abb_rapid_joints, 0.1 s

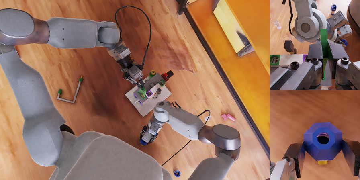R joints -9 72 -89 75 -11 27 -55, 140 -49 45, -57 4 -82, 6 100 1, 46. L joints -53 -42 117 -101 -62 -20 52, 337 73 418, -30 -71 -63, -92 39 0, 8. Camera 122 3 1427, 19 10 -98, 46 -89 0
T_ROB_R: MoveAbsJ [-8.6,71.9,-89.4,75.0,-10.7,27.4,-55.0], vmax, fine, tool0;
T_ROB_R: g_MoveTo 45.9;
T_ROB_L: MoveAbsJ [-53.4,-42.2,117.2,-100.9,-62.4,-20.3,51.8], vmax, fine, tool0;
T_ROB_L: g_MoveTo 7.9;

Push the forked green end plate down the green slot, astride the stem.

T_ROB_R: g_MoveTo 0.0;
T_ROB_L: MoveAbsJ [-52.7,-42.5,117.3,-100.6,-61.9,-20.3,51.3], vmax, fine, tool0;
T_ROB_L: g_MoveTo 0.0;
